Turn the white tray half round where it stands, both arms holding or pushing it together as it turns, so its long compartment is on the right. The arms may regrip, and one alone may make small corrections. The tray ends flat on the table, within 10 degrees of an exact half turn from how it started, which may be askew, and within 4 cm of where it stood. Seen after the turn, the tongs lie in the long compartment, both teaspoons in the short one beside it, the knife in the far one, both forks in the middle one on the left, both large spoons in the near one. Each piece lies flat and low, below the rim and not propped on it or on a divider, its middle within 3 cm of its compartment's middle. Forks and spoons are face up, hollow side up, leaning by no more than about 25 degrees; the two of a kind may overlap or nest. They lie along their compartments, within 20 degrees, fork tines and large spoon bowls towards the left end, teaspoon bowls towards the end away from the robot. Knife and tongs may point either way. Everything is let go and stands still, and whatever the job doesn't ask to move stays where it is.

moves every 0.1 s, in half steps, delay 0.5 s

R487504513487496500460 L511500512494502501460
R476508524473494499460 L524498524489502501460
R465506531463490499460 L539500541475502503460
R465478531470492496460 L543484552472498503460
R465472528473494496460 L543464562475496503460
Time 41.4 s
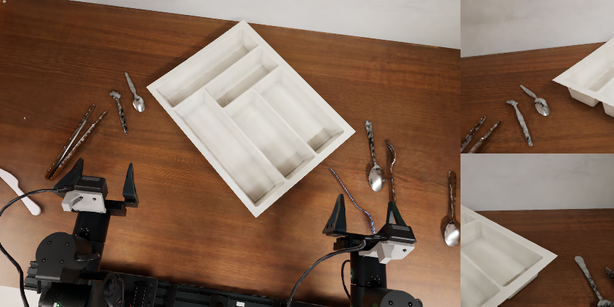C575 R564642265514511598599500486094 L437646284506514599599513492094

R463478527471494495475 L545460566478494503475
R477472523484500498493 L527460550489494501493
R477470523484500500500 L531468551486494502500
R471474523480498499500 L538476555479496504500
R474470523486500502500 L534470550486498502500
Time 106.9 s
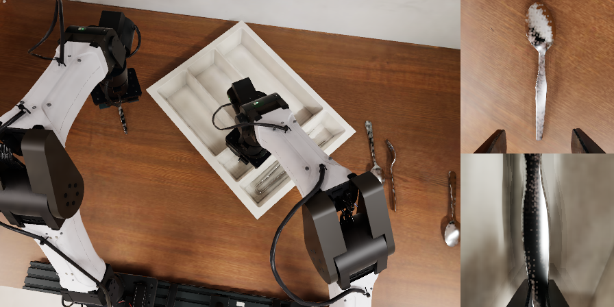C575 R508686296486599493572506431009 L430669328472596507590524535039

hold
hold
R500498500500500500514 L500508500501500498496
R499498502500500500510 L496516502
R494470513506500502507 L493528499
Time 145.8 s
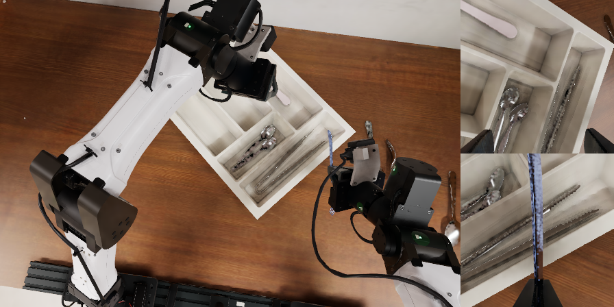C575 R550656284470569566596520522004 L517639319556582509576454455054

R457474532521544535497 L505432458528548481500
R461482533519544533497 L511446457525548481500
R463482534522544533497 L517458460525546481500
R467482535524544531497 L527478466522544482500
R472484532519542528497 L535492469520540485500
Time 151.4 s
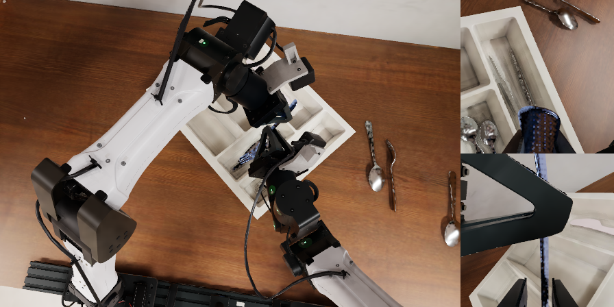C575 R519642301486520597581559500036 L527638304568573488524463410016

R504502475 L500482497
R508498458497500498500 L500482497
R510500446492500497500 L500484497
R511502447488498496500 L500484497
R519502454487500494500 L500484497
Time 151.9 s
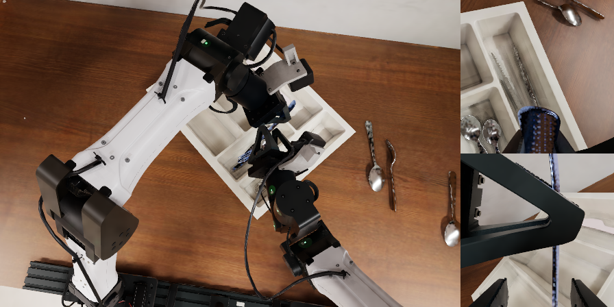C575 R519643300486521597581558500037 L527639305567573488525463411016

R527506466487500494500 L500486497
R531512474484498495500 L500492500
R539522483481494492500 L486486502505504504490
R547522492478492493500 L472476506511508506490
R548518500478490493500 L464484520523514510490
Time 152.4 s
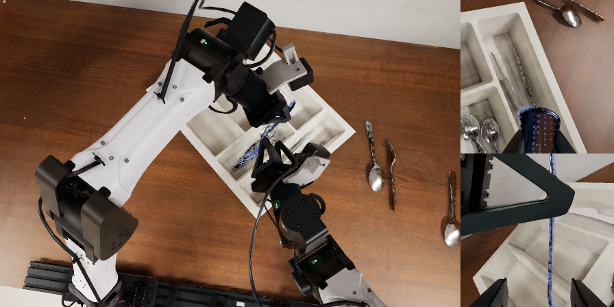C575 R521641292484527595583555499037 L527638304568573489526462411016

R546512506479486491500 L459500532533520513490
R543498516482482491500 L463526537538528520490
R542496521480480489500 L465546541540532524490
R540498524480480489500 L472566544540536527490
R540508524479480488500 L474588546536536531490
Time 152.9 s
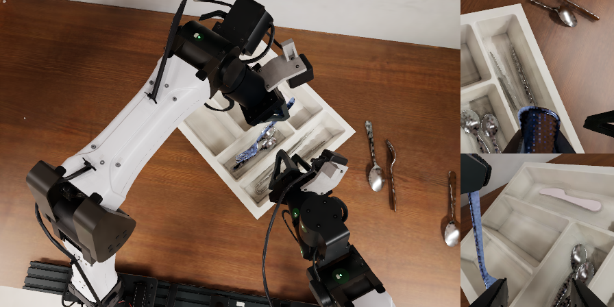C575 R531647287486545588586549489037 L524632305566574490524466409016

R541514525476480489500 L475602544533538536490
R544512528476480489500 L477604545531538538490
R548510530479480488500 L478598544531540538490
R549512531480480487500 L479596542529540538490
R549514531478480485500 L480596541529542538490
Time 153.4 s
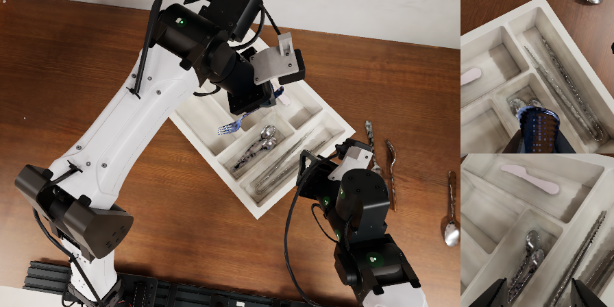C575 R544650289485562577590541485037 L518632311558581500510493401016

R551516533477480487500 L480598538527542540490
R554516535478482485500 L481598536524544540490
R557518535478482485500 L483598535523544541490
R558520533478484485500 L487600533522546543490
R561522533477484487500 L489600530519546543490
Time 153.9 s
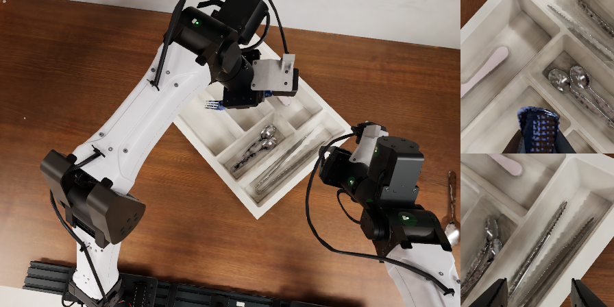C575 R555655292484578560594532484037 L515643318543590508488515402016

R562522534476484486500 L490598528518548545490
R565524534475486483500 L489598527516548544490
R567526535477486481500 L489600524515548545490
R571530533475488480500 L490600523514546547490
R573532530472488480500 L493604518511542544490
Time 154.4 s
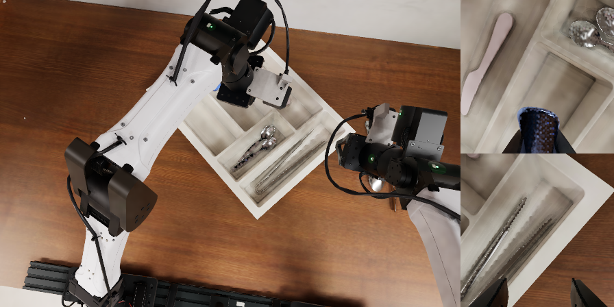C575 R566659296485589542597522487037 L511653325527595516461526412016

R574534529472488480500 L496608515509538540490
R557526522482490484500 L495588506504528531490
R553526520484492485500 L493588499497518523490
R550522514481492485500 L494590495493510518490
R552526518481494485500 L496598492493506515490
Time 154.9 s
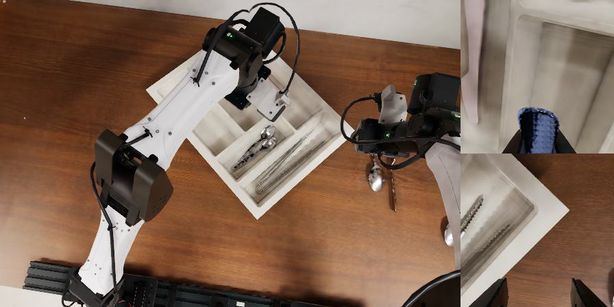C575 R576663302488597523599514492037 L511664330511597522434524428016

R543526511486496489500 L491596485489506517490
R537524509487496490500 L488598480488504518490
R533520506489498491500 L489594481488504516490
R532522508491498493500 L492594481488504516490
R532524505489498494500 L491594480488504516490
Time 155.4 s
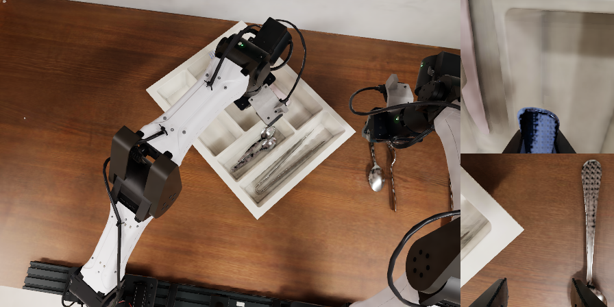C575 R584666306493599511600507497037 L513670334508596528427525437016

R530524504488498493500 L491594480488504516490
R531524506489498494500 L489592478488504516490
R529522505491498493500 L490590477488504516490
R524520501492500494500 L489586476488504516490
R521520499494500495500 L489582476488504516490
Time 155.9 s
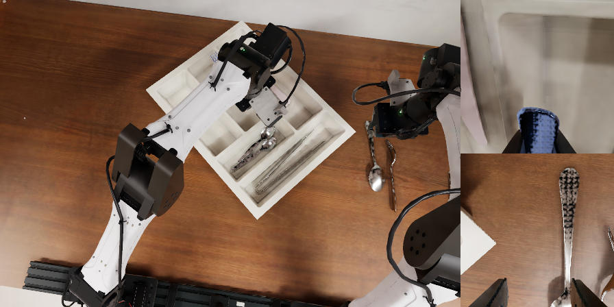C575 R588667308496600506600504498037 L513674335507596528426524437016

R517518498494500495500 L487578474488504516490
R517518498495500496500 L489576476488504516490
R516518500494500498500 L489576476488504516490
R514518498494500498500 L489574476488504516490
R512518497494502498500 L489564478490504513490
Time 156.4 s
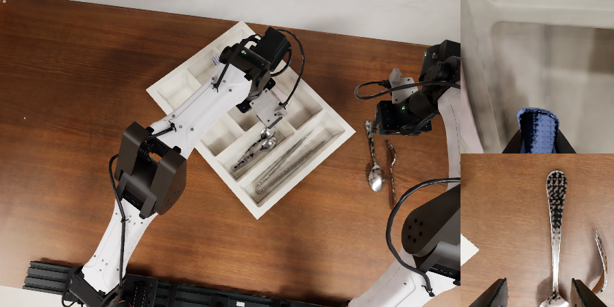C575 R590668309498600503600502500037 L513677335507596528426524437016

R507510498 L491538485494502508490
R504502501 L495512496
L497506498
L497506498
L497506498
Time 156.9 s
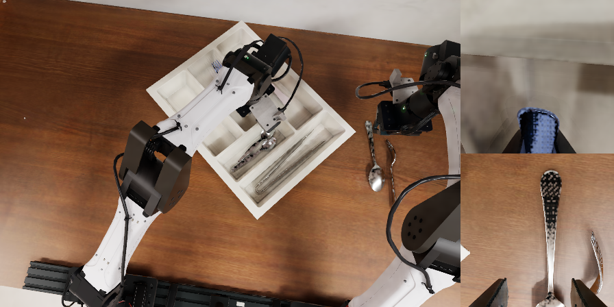C575 R592670308498600501600502500037 L512685333502597523424517437016

L497506498
L497506498
L498506499
L500506497
L500506497
